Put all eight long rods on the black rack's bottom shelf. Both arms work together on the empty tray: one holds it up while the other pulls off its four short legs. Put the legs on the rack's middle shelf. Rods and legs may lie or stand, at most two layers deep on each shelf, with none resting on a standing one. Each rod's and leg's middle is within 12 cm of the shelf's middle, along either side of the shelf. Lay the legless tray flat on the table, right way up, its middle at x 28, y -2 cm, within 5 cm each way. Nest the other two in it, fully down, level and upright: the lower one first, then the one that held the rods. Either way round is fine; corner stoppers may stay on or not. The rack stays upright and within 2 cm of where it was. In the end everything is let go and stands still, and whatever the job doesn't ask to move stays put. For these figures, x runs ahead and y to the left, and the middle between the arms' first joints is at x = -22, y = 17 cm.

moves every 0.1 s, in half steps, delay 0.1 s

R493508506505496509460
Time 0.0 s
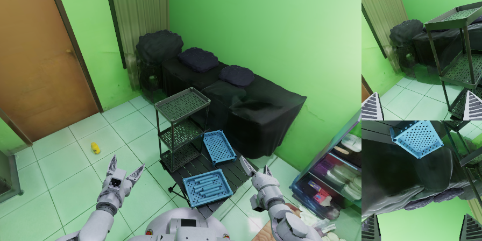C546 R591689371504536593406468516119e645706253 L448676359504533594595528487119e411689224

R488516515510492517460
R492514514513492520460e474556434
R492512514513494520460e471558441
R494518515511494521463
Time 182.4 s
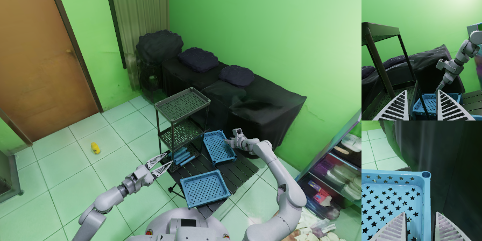C546 R592774470480570568595497531040e629721336 L489701379570509571566528431040e398732250

R504488512
R503488514503502503500
R502490512500504504500
R502490512
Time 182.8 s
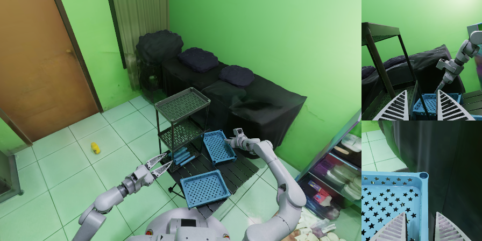C546 R593774471480570568595498530040e629721336 L489701379570509571566528431040e398732250

R502490512
R502488512
R502488512501502503500
R499488508e494506504
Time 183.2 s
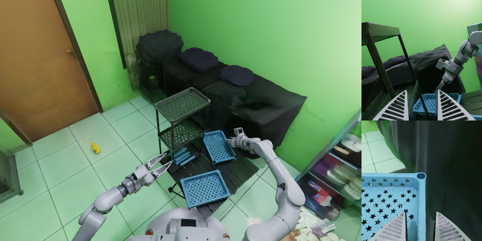C546 R594774472480570568596499529040e628721337 L489701379570509571566528431040e398732250

R498490506e497508503
hold
hold
R499494504
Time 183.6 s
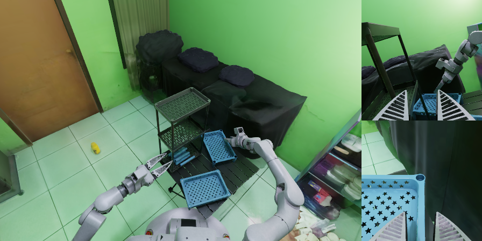C546 R594773473480570568596500529040e627722337 L489701379570509571566528431040e398732250

R499494504
R499496502
hold
hold
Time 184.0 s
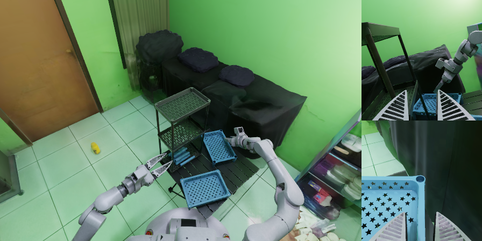C546 R593773473480570569596500528040e627722338 L489701379570509571566528431040e398732250

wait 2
R499510502
R499524502
R499530504
R499532504
R499534504
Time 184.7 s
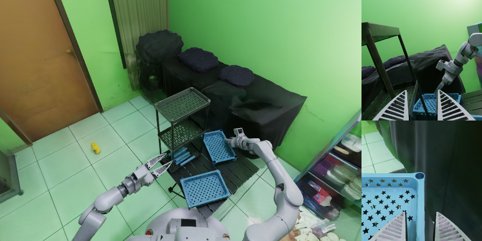C546 R594776473480570569596500528040e627723337 L489701379570509571566528431040e398732250

R499534504
R499526504
R497524501
R497524501
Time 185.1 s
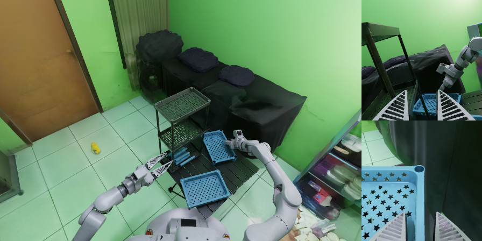C546 R594781474480570569596500528040e626725337 L489701379570509571566528431040e398732250

R500520500
R499508502
hold
R497502501503500499466
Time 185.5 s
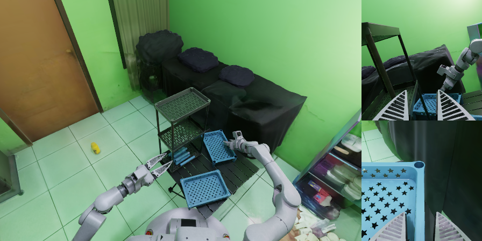C546 R594784474480570569596500528040e626726337 L489701379570509571566528431040e398732250

R497502501503500499466
R500502500500500500484
R502502501500500500493
R502490501500500500493
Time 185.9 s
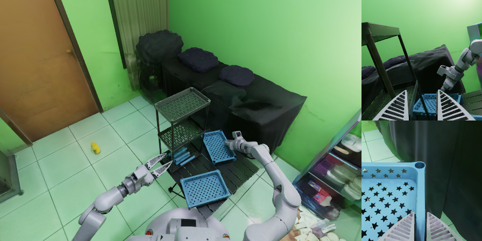C546 R593784474480569569596500529013e626727336 L489701379570509571566528431040e398732250

R502478501500500500493
R500468500
R499460504e495496507
R499458504e495496507
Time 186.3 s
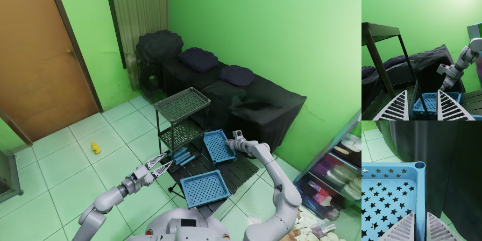C546 R594778474480569569596500528013e626725337 L489701379570509571566528431040e398732250

R496476499
R497476497
R497472503
R497484503
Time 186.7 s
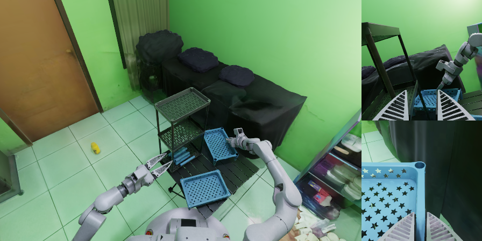C546 R594775474480570569596500528013e626724338 L489701379570509571566528431040e398732250

R497490503
R497492503
R497492503
R497490503
R497490503
R497492503
R497492503
R497492503
R497492503
R497492503
R497492503
R499494502
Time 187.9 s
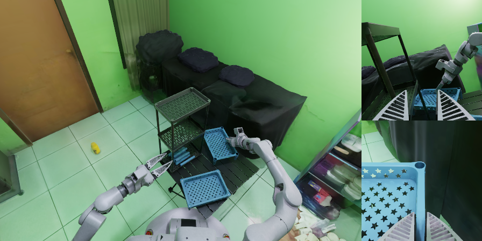C546 R594775474480570569596500528013e626724338 L489701379570509571566528431040e398732250

R499496502
hold
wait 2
R501490492 L509506504
R504482484 L518512509
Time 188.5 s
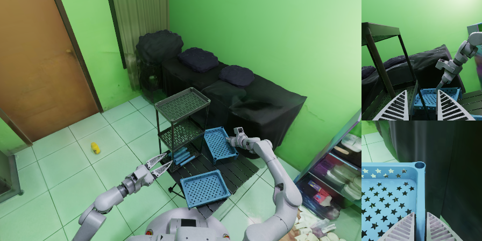C546 R593773473479569569596500529013e626723338 L489701380570509571567528431040e398732251

R508480480499500504490 L526516510
R508480480497500507490 L526516510
R506478479498500510490 L524516510
R504478480497500514490 L524516510
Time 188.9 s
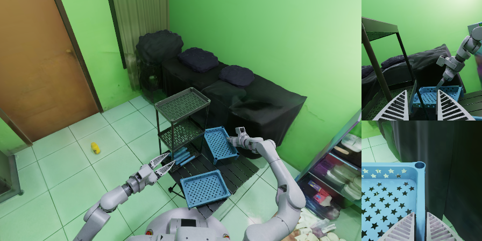C546 R593768470476569569596505529013e629722336 L494704382570509571567527431040e396731253

R504482478495500517490 L524516510501502503500
R504482478495500519490 L525516508
R503480482495500524490 L525514508
R501480481495500528490 L526514510
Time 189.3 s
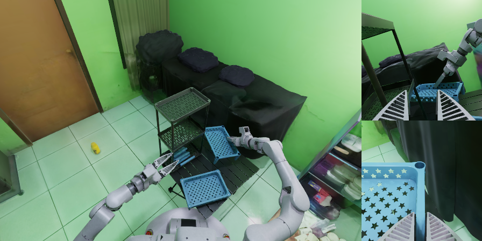C546 R592764466465566566593519530013e631721334 L498708384570509571566528431040e395729257

R500480483494500532490 L526514510e489476517
R500484485492498536490 L525514508503502503500e489476517
R497484486492498538490 L527520508
R495484485491498539490 L525518508
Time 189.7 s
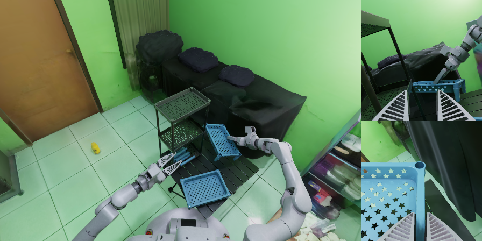C546 R591758463448558563585543530013e631721333 L503711387570509570566529430040e393726261

R489484485491498539490 L524514510
R488486487491498539490 L524514510
R484488487492498538490e480518518 L524512510501502503500
R484490487492498538490 L523512511
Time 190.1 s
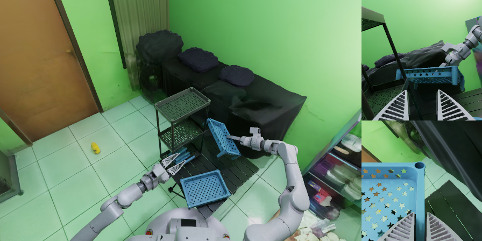C546 R588751461433543560569566530013e629722335 L507714389571510570565530430040e391723266

R479502483491496535490 L523512511
R482502486490498531490 L523512511
R479498487491498529490 L523512511502502501500e493470529
R475494488492498527490 L523512511e495468530
